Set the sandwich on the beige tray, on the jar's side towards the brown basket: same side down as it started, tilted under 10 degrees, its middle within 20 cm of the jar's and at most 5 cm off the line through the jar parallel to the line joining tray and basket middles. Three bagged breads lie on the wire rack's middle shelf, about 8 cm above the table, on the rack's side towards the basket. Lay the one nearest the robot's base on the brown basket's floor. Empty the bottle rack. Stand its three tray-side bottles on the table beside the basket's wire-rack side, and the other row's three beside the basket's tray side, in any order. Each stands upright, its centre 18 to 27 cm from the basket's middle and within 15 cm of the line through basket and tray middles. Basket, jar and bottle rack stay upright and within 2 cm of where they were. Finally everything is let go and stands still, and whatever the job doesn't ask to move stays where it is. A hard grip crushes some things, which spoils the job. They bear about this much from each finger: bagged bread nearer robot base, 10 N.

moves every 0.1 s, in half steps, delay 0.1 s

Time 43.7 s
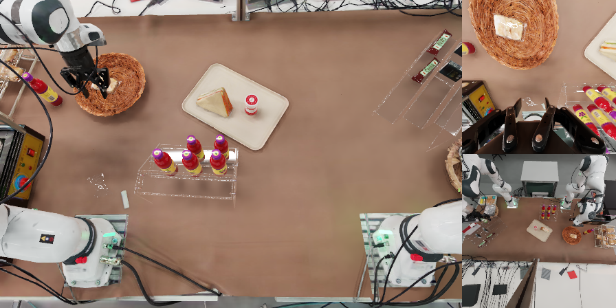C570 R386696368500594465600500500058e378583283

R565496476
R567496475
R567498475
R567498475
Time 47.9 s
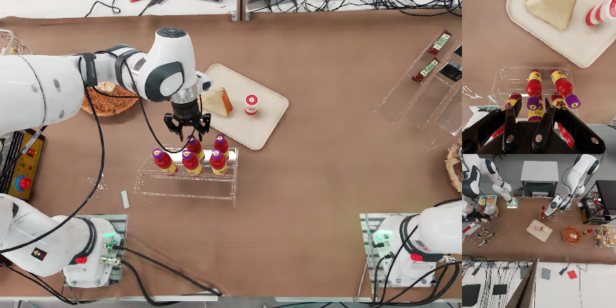C570 R461708336500594465600500500058e393585281

R502508498500500500460
R502504498500500500460
R500500500500500500460
R500500500500500500460
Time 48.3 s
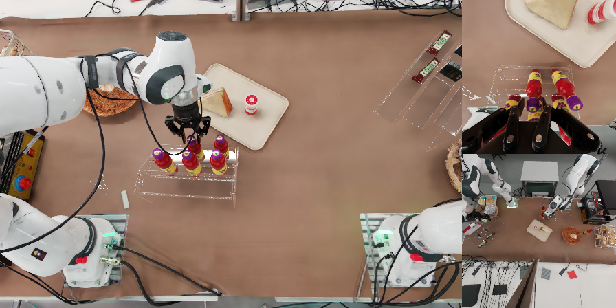C570 R462709336500594465600500500035e393585281

R500500500500500500465
R500500500500500500471
R500500500500500500471
R500456500500500500471
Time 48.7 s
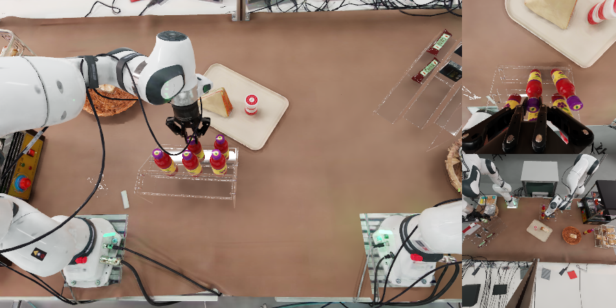C570 R462709336500594465600500500029e392584280

R500412502
R481384523
R460398547
R448444558
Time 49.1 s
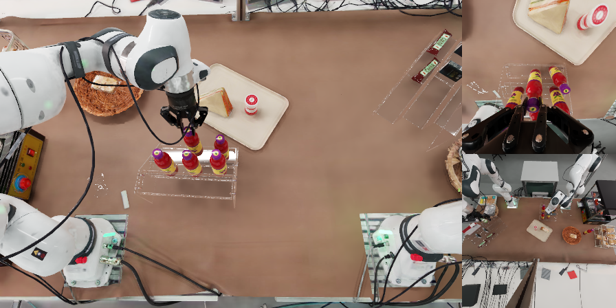C570 R460693338500594466600500500029e389583276

R450464550
R449476534
R439478530
R429486521
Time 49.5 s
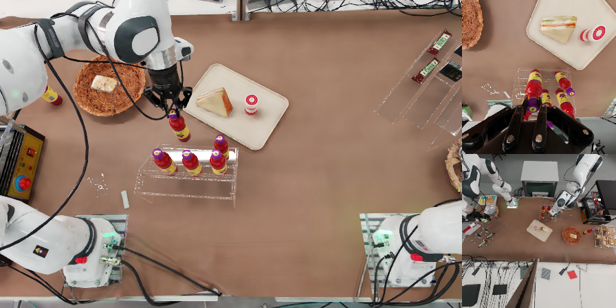C570 R447685349500594465600500500029e387582276

R427494513
R428498507
R428500507
R426502505
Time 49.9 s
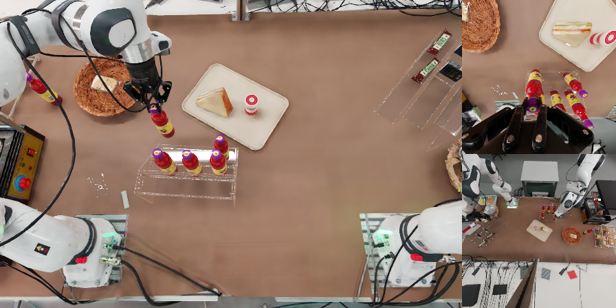C570 R434685351500594465600500500029e384582274

R426504503
R426504503
R428502505
R428504505
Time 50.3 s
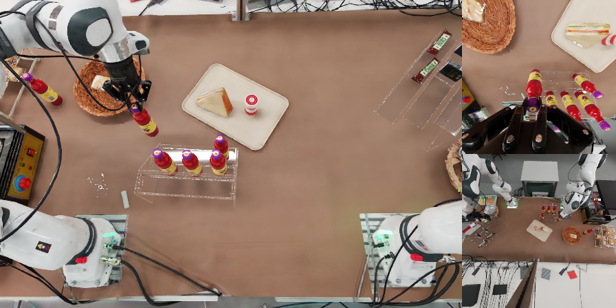C570 R419686352500594465600500500029e380581271

R428504505
R428504505
R428502503
R428502505
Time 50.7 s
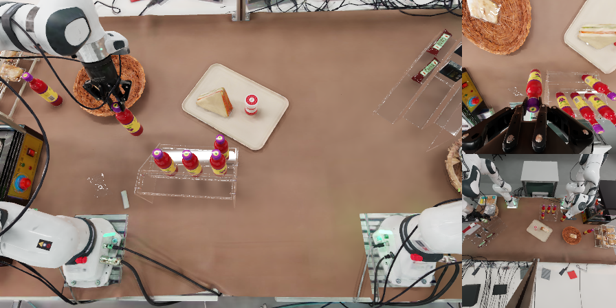C570 R403687354500594465600500500029e378580269

R426504505
R426504505
R428504503
R428502503
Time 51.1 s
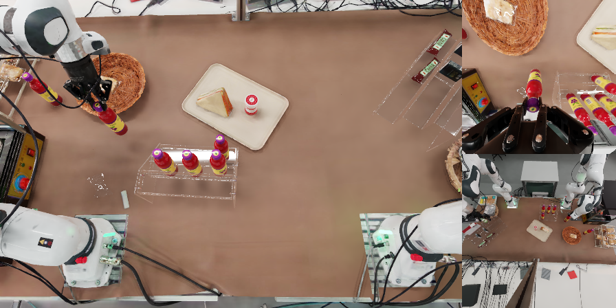C570 R388689355500594465600500500029e375580268

R428504505
R426504505
R428504505
R428504505
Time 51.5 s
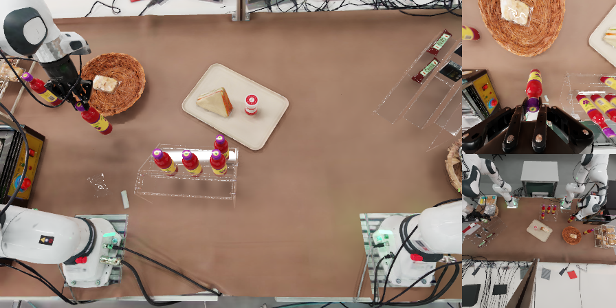C570 R373690356500594465600500500029e374580269

R428504509
R428504509
R428504509
R429502515
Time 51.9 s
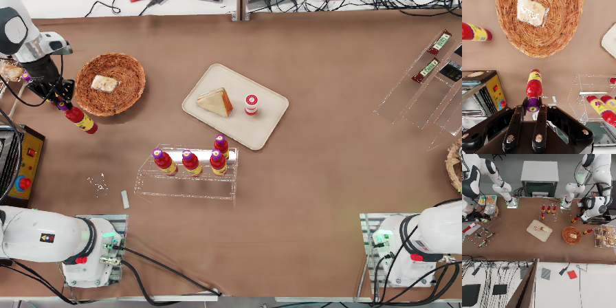C570 R358691357500594465600500500029e372581272

R429500523
R431500527
R437500536
R442500544
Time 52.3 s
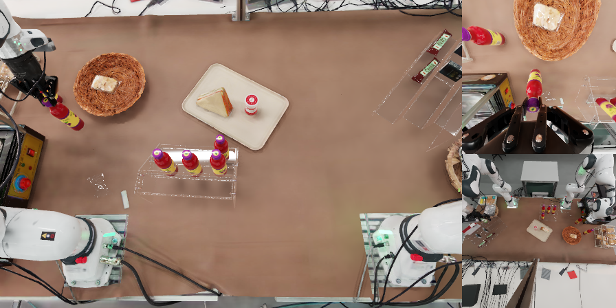C570 R345692362500594466600500500029e371583279

R444498550
R450504552
R454506554
R458510556
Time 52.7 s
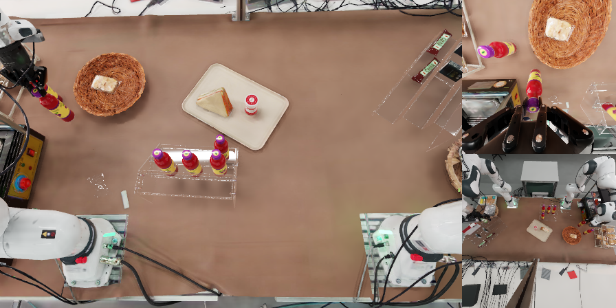C570 R334694373500594466600500500029e370586290

R462524553
R466532545
R479524525
R487522516
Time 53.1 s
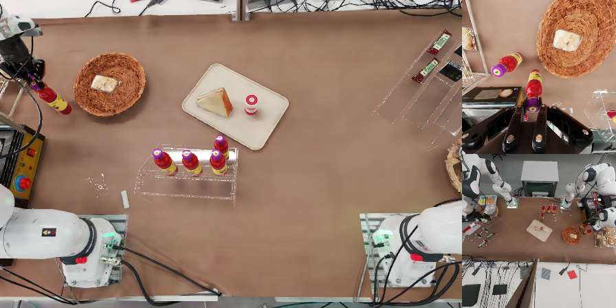C570 R328699381500594465600500500029e369591301

R494522508
R492532510
R494532508
R496512506
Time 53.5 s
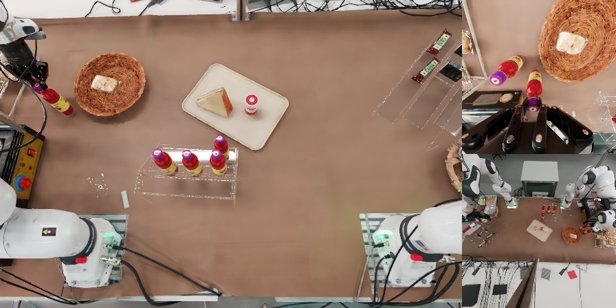C570 R326706383500594465600500500029e368594305

R498506502
R498508502
R500514502
R500514502
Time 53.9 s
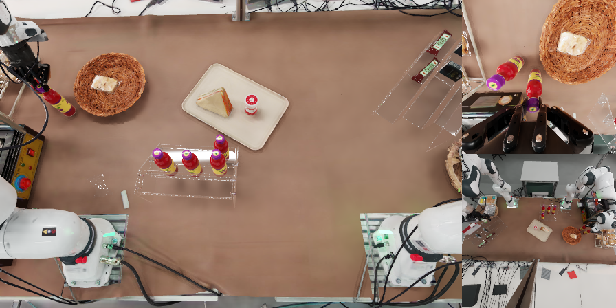C570 R326708384500594465600500500029e368595306

R500506500
R498506500
R498510500
R500508500
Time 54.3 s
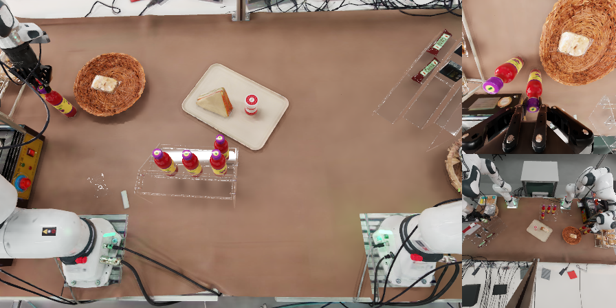C570 R326710384500594465600500500029e368596307

hold
hold
hold
R500500500500502500530
R500500500500500500530
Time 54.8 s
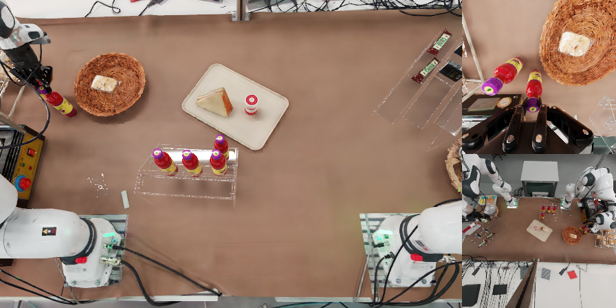C570 R326711384500594465600500500029e368595307

R500476500500500500530
R500452500500500500528
R524424491500500500519
R547420484500500500510
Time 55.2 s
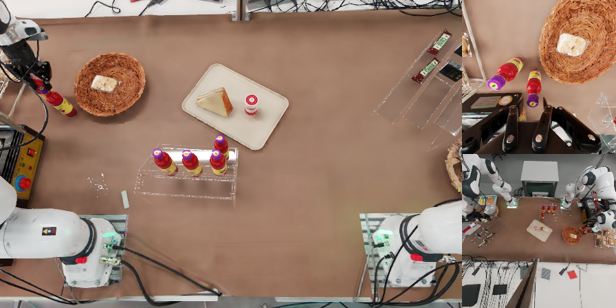C570 R327702384500594466600499500058e369593304

R567454479
R567486479
R565508476
R565502480
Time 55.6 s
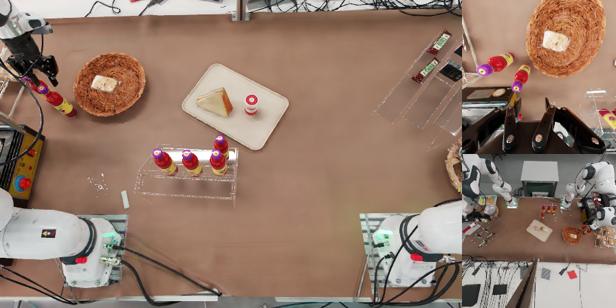C570 R342697380500594466600499500059e371589296

R567494479
R567496479
R567500481
R569500481
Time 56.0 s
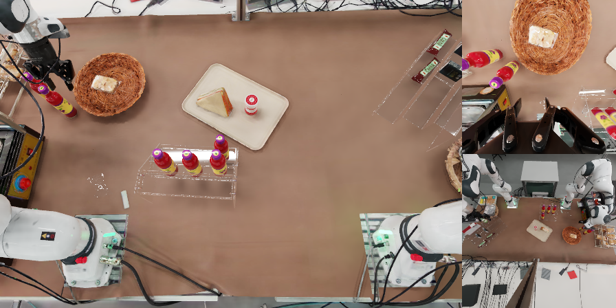C570 R356696376500594466600500500059e374586290

R567498481
R567498481
R567498481
R569498481
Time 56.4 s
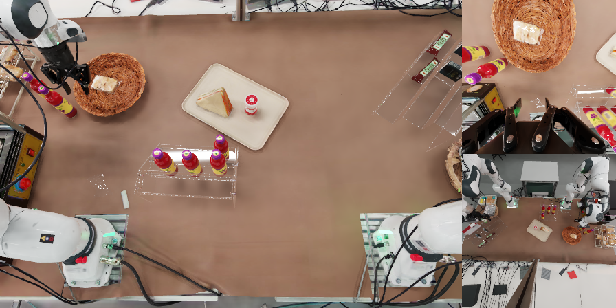C570 R369696373500594466600500500059e376584286

R569498479
R567498481
R567498481
R567498481
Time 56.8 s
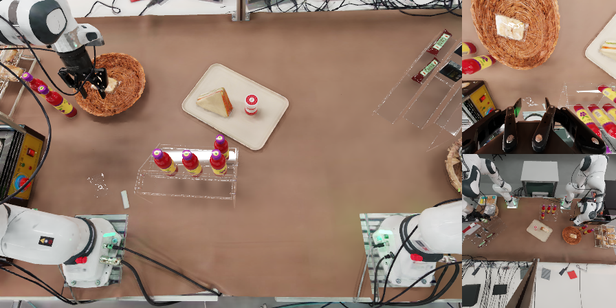C570 R385696368500594466600500500059e378583282

R569498481
R569498481
R569498481
R567498481
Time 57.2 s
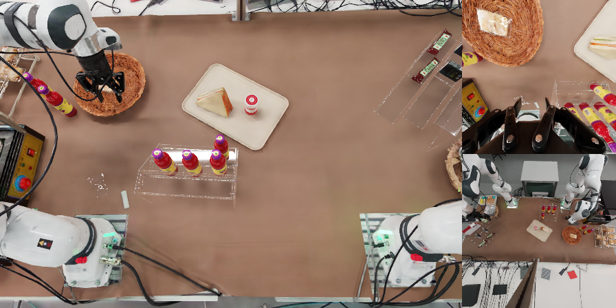C570 R399696364500594466600500500059e380583280

R567498481
R567498481
R569498481
R569498481
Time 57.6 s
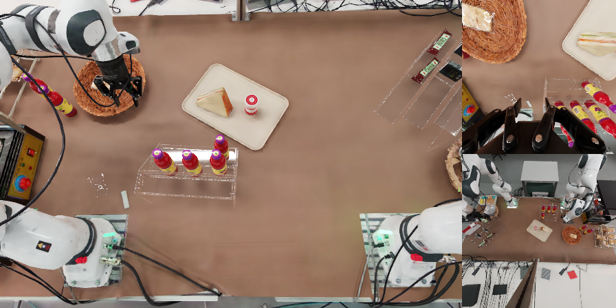C570 R412696361500594466600500500059e381582279

R567498483
R569498483
R569498485
R569498483
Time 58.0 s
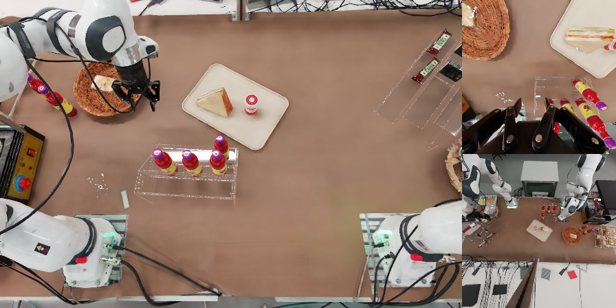C570 R426695357500594466600500500059e384583279

R569498485
R569498485
R569498485
R569498483
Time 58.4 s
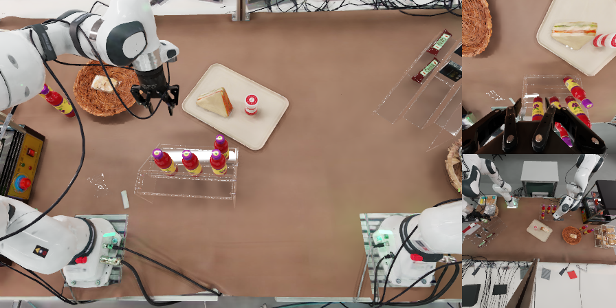C570 R441695353500594466600500500059e387583280

R569498483
R569498483
R569500485
R569498485
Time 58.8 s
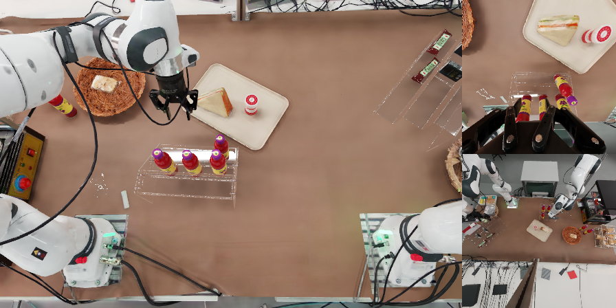C570 R457695348500594466600500500059e391585282

R571500485
R571502485
R569504485
R565504484
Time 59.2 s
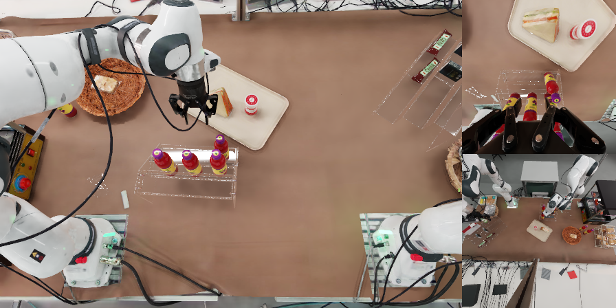C570 R471696345500594466600500500059e396587285

R557504486
R542504492
R530510493
R524512493
